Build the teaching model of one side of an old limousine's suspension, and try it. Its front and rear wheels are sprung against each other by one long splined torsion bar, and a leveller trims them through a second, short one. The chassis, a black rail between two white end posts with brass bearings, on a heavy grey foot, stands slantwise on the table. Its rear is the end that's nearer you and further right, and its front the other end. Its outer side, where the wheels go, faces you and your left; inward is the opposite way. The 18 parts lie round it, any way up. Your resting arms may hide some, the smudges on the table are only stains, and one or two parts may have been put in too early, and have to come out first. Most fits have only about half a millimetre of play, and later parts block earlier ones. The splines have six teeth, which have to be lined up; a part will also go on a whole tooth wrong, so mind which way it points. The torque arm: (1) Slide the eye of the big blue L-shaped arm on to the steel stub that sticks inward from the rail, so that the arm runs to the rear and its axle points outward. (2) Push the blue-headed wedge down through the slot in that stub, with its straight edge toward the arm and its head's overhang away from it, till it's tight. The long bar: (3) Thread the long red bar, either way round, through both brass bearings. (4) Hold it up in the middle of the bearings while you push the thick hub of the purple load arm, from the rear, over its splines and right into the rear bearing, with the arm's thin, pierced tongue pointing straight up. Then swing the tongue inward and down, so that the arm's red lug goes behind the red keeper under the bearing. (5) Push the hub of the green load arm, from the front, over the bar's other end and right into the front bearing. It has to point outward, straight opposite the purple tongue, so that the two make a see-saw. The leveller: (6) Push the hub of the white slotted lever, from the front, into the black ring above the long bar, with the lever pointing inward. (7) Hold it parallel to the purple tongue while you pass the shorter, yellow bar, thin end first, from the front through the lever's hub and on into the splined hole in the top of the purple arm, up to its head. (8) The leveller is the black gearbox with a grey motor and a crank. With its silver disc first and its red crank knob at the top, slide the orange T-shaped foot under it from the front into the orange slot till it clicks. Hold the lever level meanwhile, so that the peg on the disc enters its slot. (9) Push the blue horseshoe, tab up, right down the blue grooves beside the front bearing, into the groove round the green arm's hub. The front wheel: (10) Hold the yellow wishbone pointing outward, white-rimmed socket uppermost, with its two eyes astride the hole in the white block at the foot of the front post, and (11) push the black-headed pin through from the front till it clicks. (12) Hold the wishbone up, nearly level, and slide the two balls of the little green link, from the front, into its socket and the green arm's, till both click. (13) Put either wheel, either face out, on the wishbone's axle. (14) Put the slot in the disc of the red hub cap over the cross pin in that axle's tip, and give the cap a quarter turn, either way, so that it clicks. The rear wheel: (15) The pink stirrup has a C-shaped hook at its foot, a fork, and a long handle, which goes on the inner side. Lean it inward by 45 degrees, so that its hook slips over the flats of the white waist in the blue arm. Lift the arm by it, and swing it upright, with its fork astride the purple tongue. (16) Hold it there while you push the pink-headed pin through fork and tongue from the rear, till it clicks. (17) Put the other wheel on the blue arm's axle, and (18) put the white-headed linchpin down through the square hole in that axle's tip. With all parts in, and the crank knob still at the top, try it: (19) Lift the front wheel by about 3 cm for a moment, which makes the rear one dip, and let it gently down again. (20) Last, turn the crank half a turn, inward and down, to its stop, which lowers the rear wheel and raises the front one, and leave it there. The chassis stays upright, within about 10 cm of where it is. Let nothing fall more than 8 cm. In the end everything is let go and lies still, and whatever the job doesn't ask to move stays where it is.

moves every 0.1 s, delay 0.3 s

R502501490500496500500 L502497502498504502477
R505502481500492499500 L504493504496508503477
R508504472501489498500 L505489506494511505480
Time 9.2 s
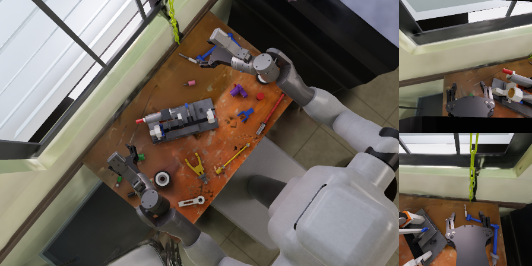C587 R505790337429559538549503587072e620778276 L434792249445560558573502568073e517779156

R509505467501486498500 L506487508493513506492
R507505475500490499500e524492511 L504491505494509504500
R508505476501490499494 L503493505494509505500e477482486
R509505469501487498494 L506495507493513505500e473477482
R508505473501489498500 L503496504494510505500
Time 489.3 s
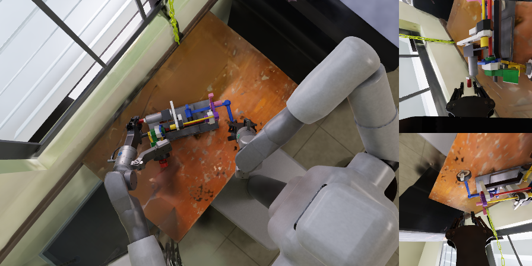C587 R536780275501592539400502499024e579668292 L450791277508569572517570431028e478728157

L500502500500500500489
L500502500500500500489
L501502500500500500489
hold
hold
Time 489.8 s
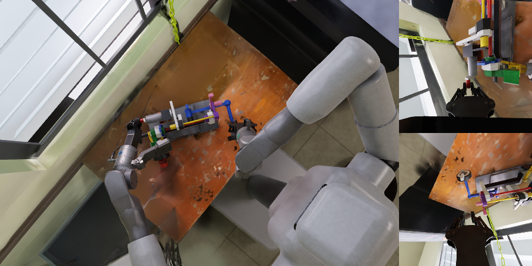C587 R536780275501592539400502499024e579668292 L450792277508569572517570431013e478729158

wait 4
L499502504
L498503508
L498504510
L498506510
L498508508
L499509507
L499510505
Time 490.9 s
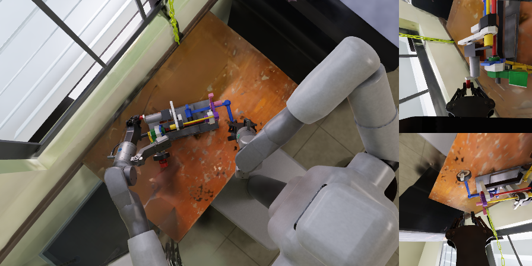C587 R536780275501592539400502499024e579668292 L449793281508569572517570431013e478729161

L499511504
L500512502
L500512500
L501511498
L501511496
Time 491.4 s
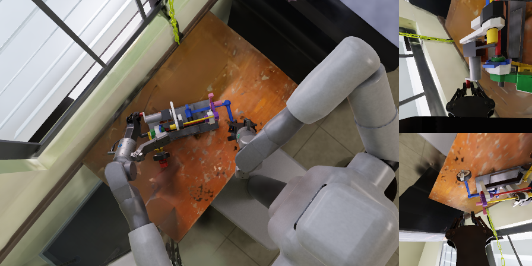C587 R536780275501592539400502499024e579668292 L449798283508569572517570431013e478731165

L502511494
L503511492
L502508493
L502507493
L503506492
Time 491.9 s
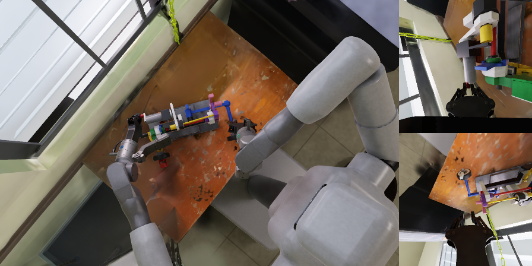C587 R536780275501592539400502499024e579668292 L449802282507568572517571431013e479733164

L503506491
L503504491
L503503492
L502502494
L501501497
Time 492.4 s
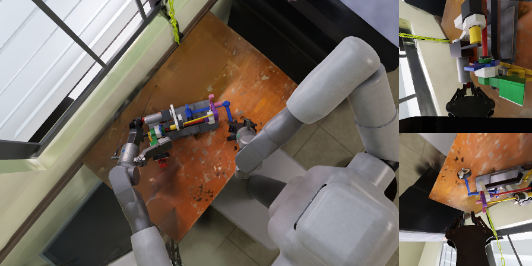C587 R536780275501592539400502499024e579668292 L450804278507569572517570431013e479733162

L501501498
hold
hold
hold
hold
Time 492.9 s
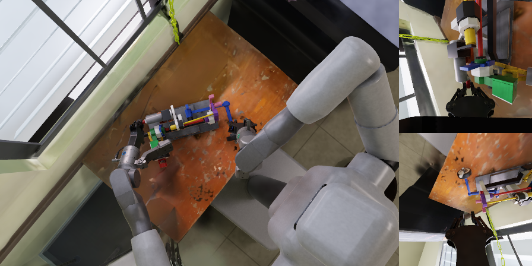C587 R536780275501592539400502499024e579668292 L450804277508569572517570431013e479733160

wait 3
L500501500500500500516
L500501500500500500516
L500500500500500500512
L499498501
L498498501
L497498501
L497498501
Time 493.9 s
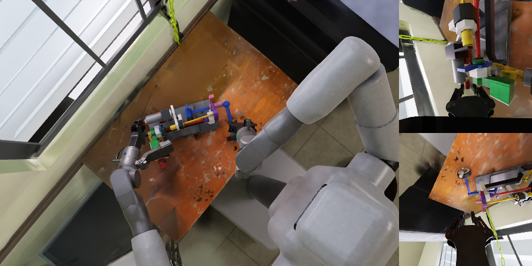C587 R536780275501592539400502499024e579668292 L451805277508569572517570430027e479733159

L496490492
L495481483
L493474479
L494472478
L495472478
L495472478
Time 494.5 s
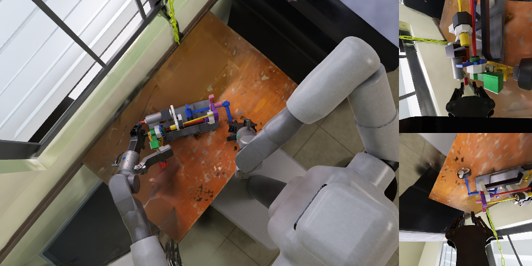C587 R536780275501592539400502499024e579668292 L451800270508570571517569430027e479731153

L496481489
L497490498
L499495502
L498496502
L498496502
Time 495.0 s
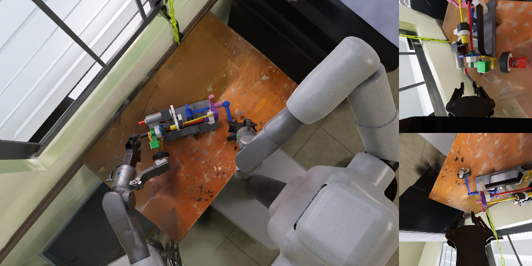C587 R536780275501592539400502499024e579668292 L449792262508570571517570430027e479726144

L498496502
L497496502
L497496502
L498496502
L498496502
L498496502
L498496502
L498496502
L498496502
L498496502
L499497501
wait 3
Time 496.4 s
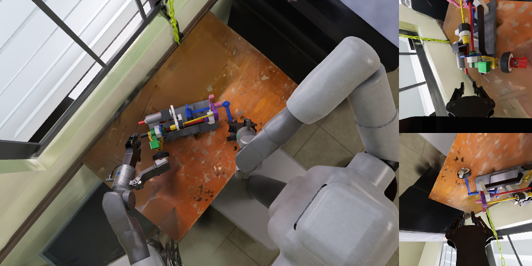C587 R536780275501592539400502499024e579668292 L449791262508569572517570431027e479726144

hold
hold
hold
hold
hold
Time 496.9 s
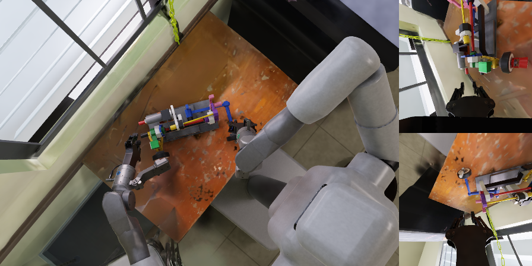C587 R536780275501592539400502499024e579668292 L449791262508569572517570431027e479726144

hold
hold
hold
hold
hold
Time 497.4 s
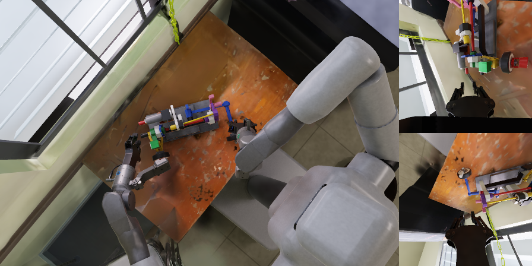C587 R536780275501592539400502499024e579668292 L449790262508569572517570431027e479726144

done
